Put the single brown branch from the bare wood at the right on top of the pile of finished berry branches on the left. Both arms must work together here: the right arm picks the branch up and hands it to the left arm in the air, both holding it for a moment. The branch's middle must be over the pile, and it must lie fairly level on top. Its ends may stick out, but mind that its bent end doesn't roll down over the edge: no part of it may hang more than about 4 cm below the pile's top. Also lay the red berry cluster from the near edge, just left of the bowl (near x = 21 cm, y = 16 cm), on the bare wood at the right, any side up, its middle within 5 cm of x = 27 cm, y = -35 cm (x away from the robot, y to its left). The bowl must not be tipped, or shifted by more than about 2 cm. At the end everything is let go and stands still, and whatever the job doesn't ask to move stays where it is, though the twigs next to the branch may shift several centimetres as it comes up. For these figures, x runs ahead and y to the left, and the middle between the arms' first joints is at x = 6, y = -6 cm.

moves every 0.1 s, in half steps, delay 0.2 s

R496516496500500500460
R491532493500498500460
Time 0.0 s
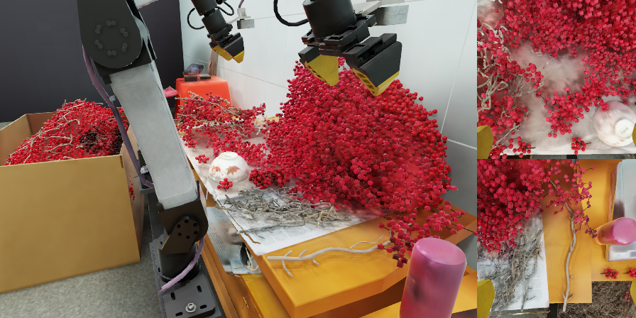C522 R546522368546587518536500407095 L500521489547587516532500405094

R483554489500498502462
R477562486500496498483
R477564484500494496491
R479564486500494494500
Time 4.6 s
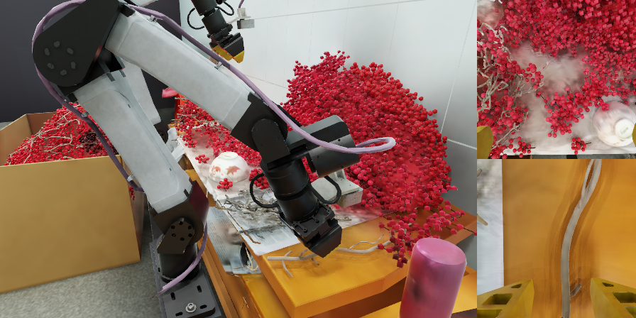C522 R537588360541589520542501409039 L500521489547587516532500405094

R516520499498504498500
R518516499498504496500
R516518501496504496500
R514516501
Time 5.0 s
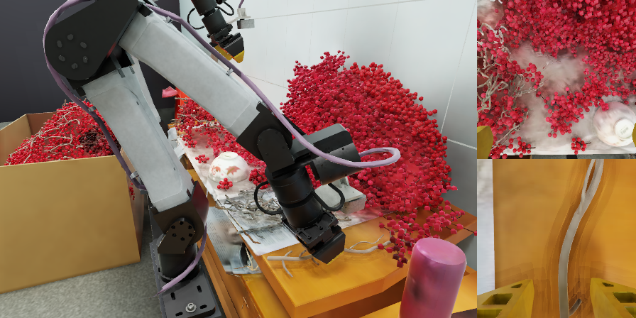C522 R538591360541589520541501409039 L500521489547587516532500405094

R512510501
R510504497
R508502497
R506504496
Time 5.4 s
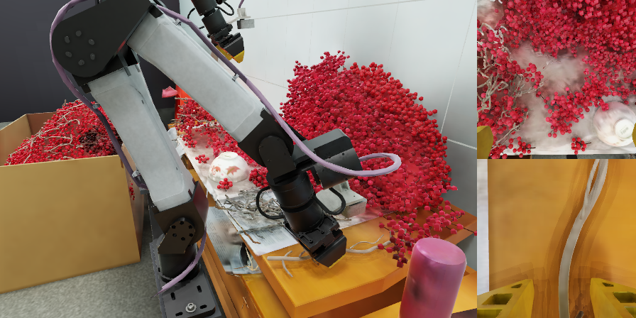C522 R539593361542588520541501409039 L500521489547587516532500405094

R504504496
R504504498
hold
hold
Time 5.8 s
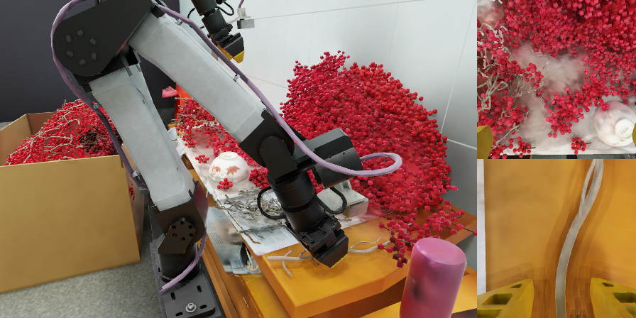C522 R540593361543588519540500409039 L500521489547587516532500405094

hold
hold
hold
hold
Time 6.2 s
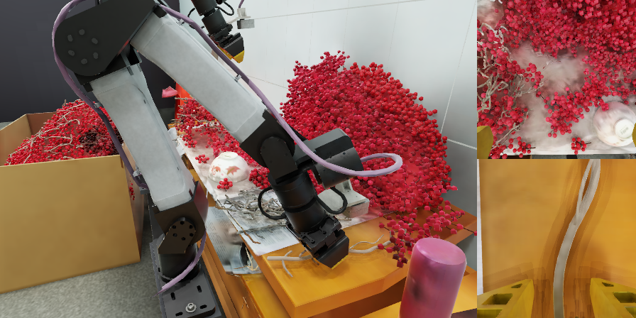C522 R540593361543588518540499408039 L500521489547587516532500405094

R498500500502500502461
R498500500502500502461
R498500500502500500484
hold
hold
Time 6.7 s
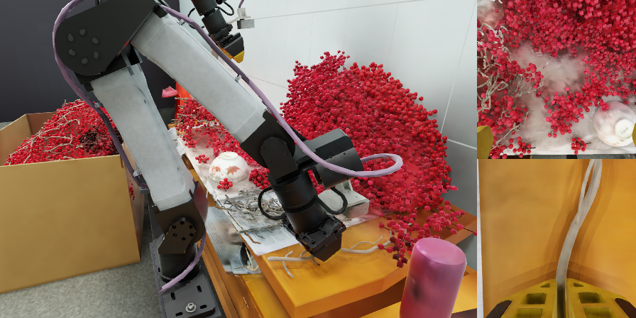C522 R540593361543588518540499408005 L500521489547587516532500405094

hold
hold
hold
hold
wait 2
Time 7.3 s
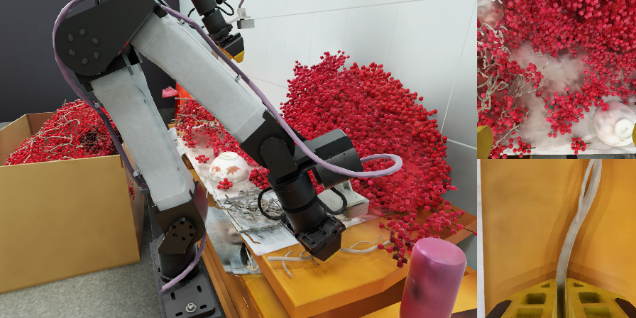C522 R540593361543588518540500408005 L500521489547587516532500405094

R493492485500508500496 L500500500500500500460
R484484471500514500496 L500500500500500500460
R476466452500524498496 L500500500500500500470
R472452444500530496496 L500500500500500500490
R475464458500524500496 L500500500500500500495
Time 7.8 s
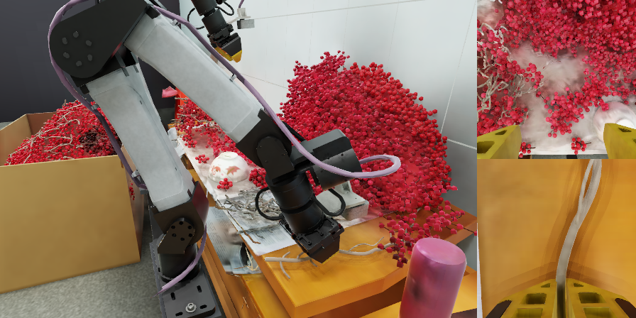C522 R539591357545588516534500406005 L500521489547587516532500405051

R480452478502514498496
R489434493502506494496
R498406494503504484496
R504414494503502484496
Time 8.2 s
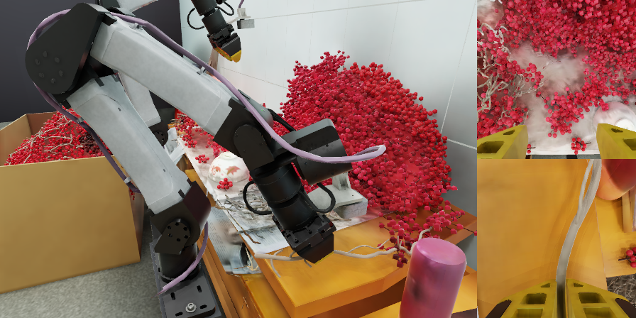C522 R534585352548587512524500403005 L500521489547587516532500405046

R498418502503496486496
R491422509505492490497
R489406511505488484500
R495416510503490484500
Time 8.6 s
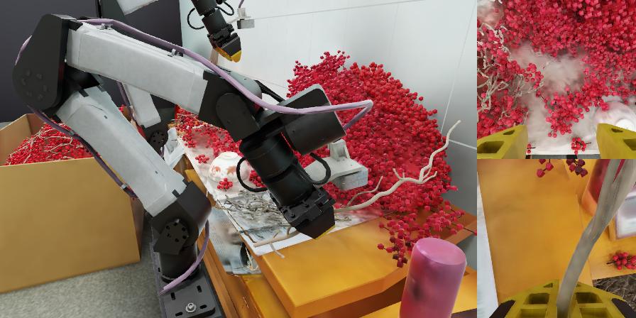C522 R534572352555582514523501403002 L500521489547587516532500405046

R489420517505482486500
R482422527507474489499
R479410530507470487499
R486428527505474488499
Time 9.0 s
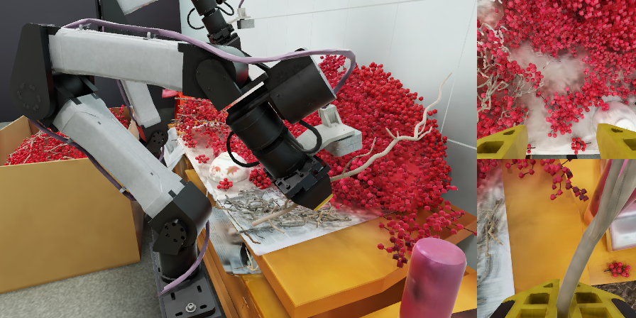C522 R533560353561577520529502404002 L500521489547587516532500405046

R479432536507468491499
R470432544507460493499
R473436540507464493499
R468438548507456493499 L498500494500510502500
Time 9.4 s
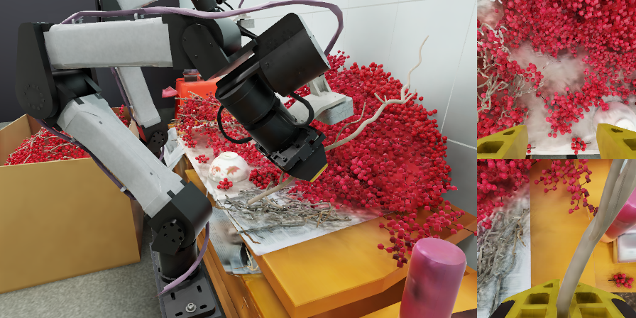C522 R530550357562573530541503409002 L500521489547587516532500405046

R459448557506450496499 L497500490500518504500
R455452565504442500499 L493500481500534506500
R450456568502440500499 L492498471497546510500
R448468572500438502499 L489496465497554510500
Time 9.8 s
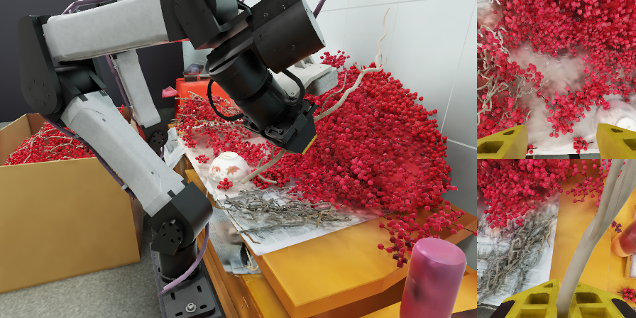C522 R526541363556570544559504419002 L500521488546588514526501404046

R446476570500438502499 L487498461497556510500
R448482570498440504499 L484502455497558510500
R452484566496442504499 L482502452497558510500
R456488569492444503499 L482502450497560510500
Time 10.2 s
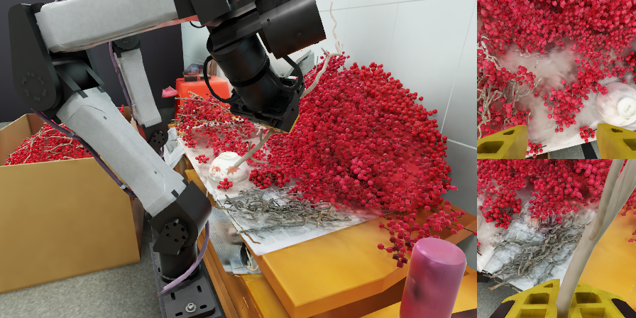C522 R519538374538572558581505441002 L500522485544590503502502400046

R461492563488448503499 L484504447497560510500
R467498562484450501499 L485510443500560504500
R485498535486472501499 L488508453498544502500
R501498514490490497499 L489506465496528502500
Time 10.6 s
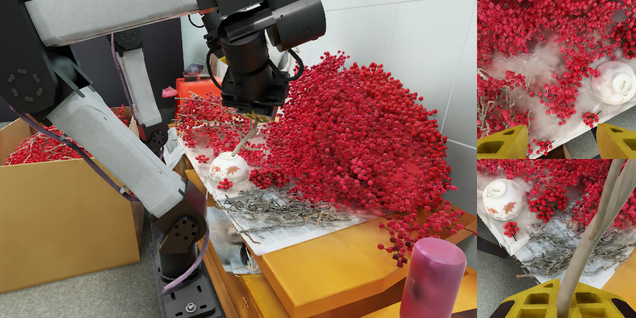C522 R511537386515574565596505472002 L498522480540592494476504403046

R512494497494504496499 L488500475496516502500
R510490497496504494499 L490498477494510502500
R508490497496502496499 L490498477494508502500
R508490497496502496499 L488498479494506502500
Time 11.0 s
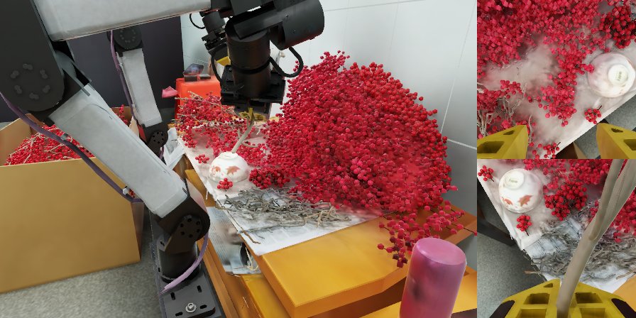C522 R510538388510576564597506477002 L498523478539592491467505406046

R506492498 L487498481494504502500
R504496498 L487500485494502502500
L489502487494502504500
L489504491496500506500
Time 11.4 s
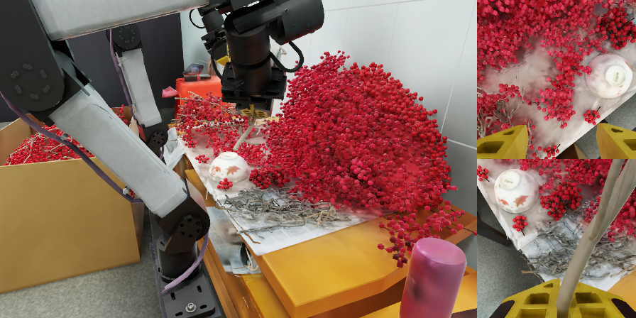C522 R511537387513577563597503476002 L498523477540591490465505407046

L491506493496500506500
L490506495498500506500
L490506495498500506500
L490504495498500506500
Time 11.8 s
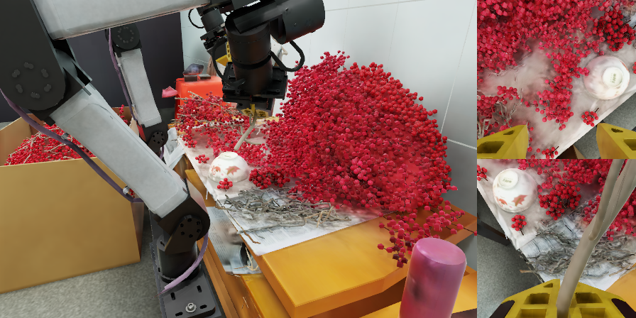C522 R512537387513577562597503476002 L498523476540591489464504407046

L490504495498500506500
L490504495498500506500
L490504495498500506500
L490504495498500506500
L490504495498500506500
L490504495498500506500
R498506504492498499499 L490504495498500506500
R497512508482496501499 L490504495498500506500
R497520514470492500499 L487506491500506500500
R503526514460494497499 L483510485500512494500
R509530517452494494499 L478514474503524486500
R513532517451496490499 L480508468504532474500
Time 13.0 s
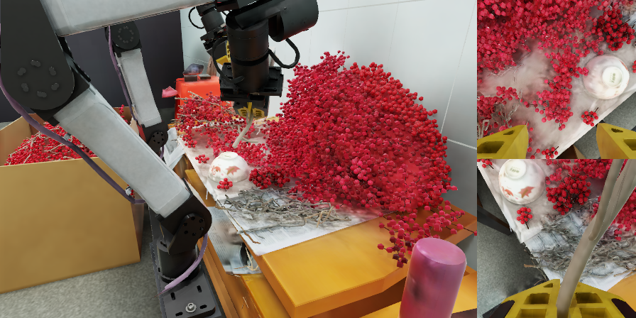C522 R509539391506584554599502485002 L497524475539591488462504408046

R514530523453494486499 L489504465505538466500
R514532527455492484499 L500504470505540460500
R511526533463486481499 L512506473505540458500
R511522535471486482499 L524504480505538458500
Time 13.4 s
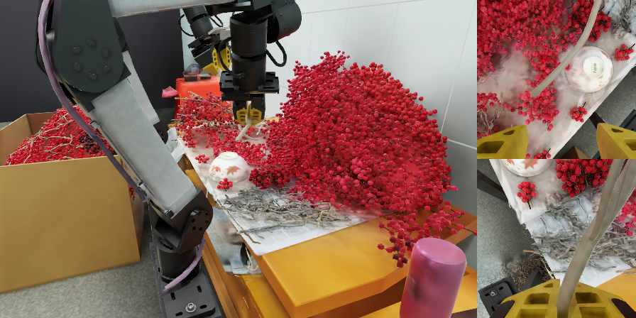C522 R507544397503595532600498497002 L489528467540589478447503415046

R511518533479486482499 L533500487507534458500
R514512529487488485499 L539496495509528461500
R514508525493490487499 L542494501509522463500
R512504523495490490499 L544492506511518463500
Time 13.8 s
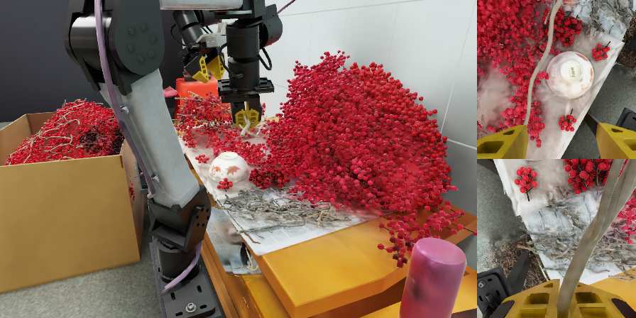C522 R506548403505598519599493510002 L485532460540585467434502425046

R508504521497490492499 L547490510511514465500
R506504521497490492499 L547490512511512465500
R507506519497490492499 L549490512511512465500
R507504519497488492499 L549492512511512465500
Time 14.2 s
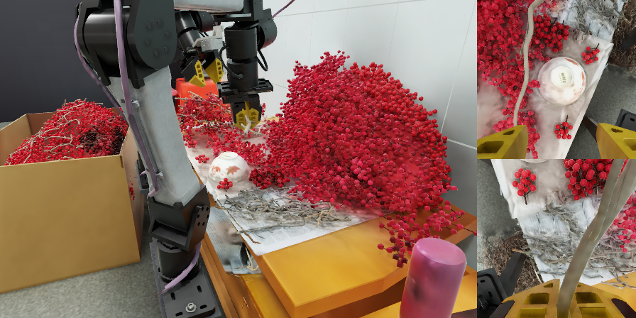C522 R506549406506598517599491514002 L484534458540583462429503430046

R509504517499490492499 L551490514513510465500
R509502511498494494499 L553486518513508465500
R509500507500496494499 L554482522515504465500
R510500505 L556482527515502467500
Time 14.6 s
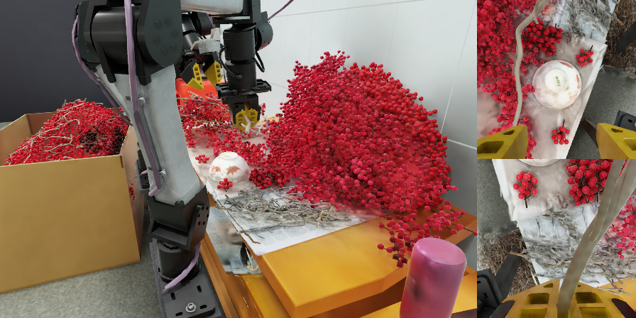C522 R506550409507598516598490519002 L483535456539582459426502433046

R508500503 L556482527515502467500
R508500503 L556482527515502467500
R508500503 L554484528515502469500
R506500502 L550484528514502471500
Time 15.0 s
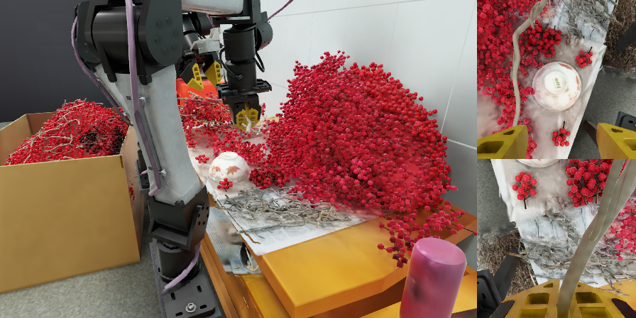C522 R506550409508598516598489519002 L484535456541582459426504433046

R504500500 L546486526514500475500
L540488525512500479500
L532490521511498483500
L525492518509498487500
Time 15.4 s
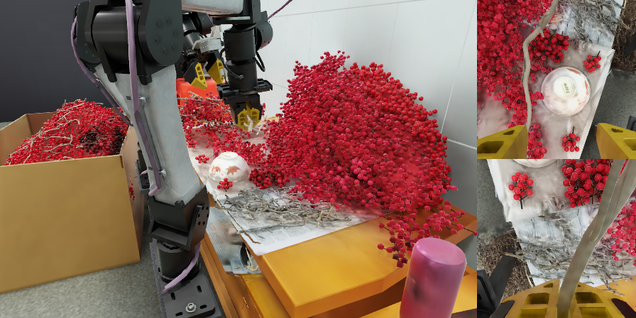C522 R507549409509598516597487520002 L487534457545580460425510434046

L519494514507498491500
L511496509504500494500
L506500504
hold
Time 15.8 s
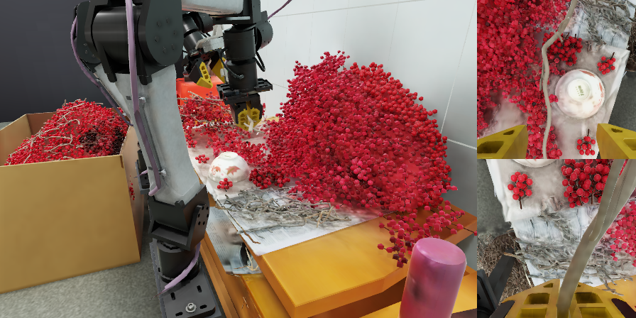C522 R507549409509598516597487520002 L490533458550578463426516435046

hold
hold
hold
L506514496
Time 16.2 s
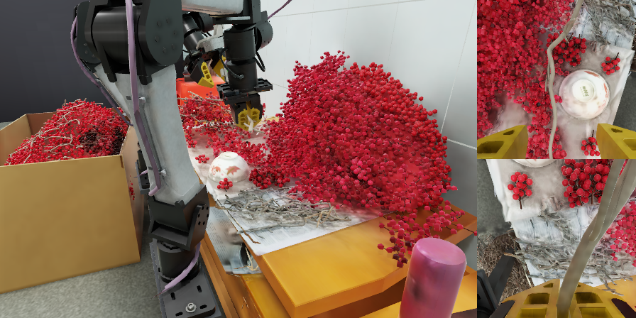C522 R507549409509598516597487520002 L490533459551578464426517435046

L517526493
L527540488502498500500
L535540493504496496500
L536534499506494495500
L529518508508492495500
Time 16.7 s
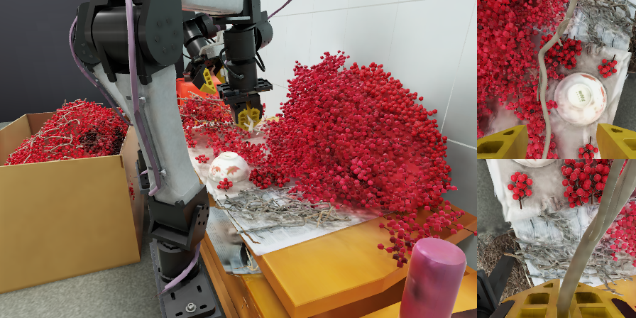C522 R507549409509598516597487520002 L492539455548578460424514437046

L527514510508492495500
L523514508506492495500
L522518506506494496500
L520514506506494496500
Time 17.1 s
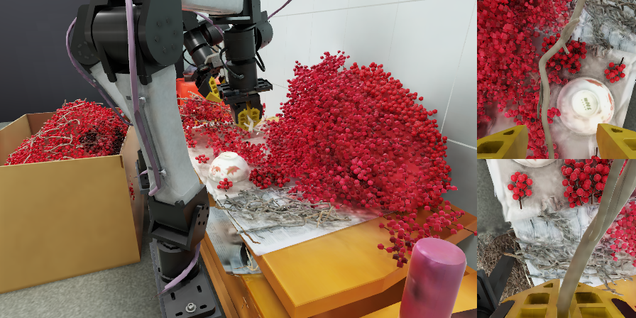C522 R507549409509598516597487520002 L496543454550578462425516436046

L519510508506494496500
L519512508506494496500
L517512507506496498500
L515512507506496498500
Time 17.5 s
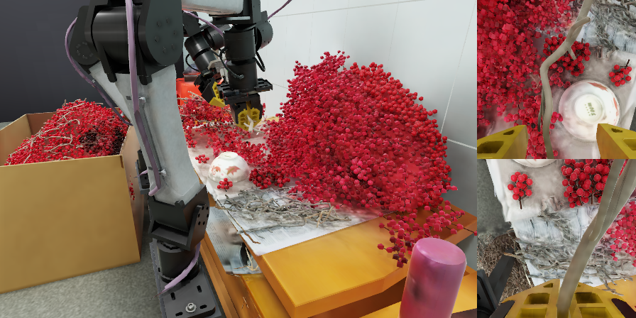C522 R507549409509598516597487520002 L498546454551577462426517435046

L511506509506496498500
L509506509506496498500
L507502509506496498500
L505502508506496500500
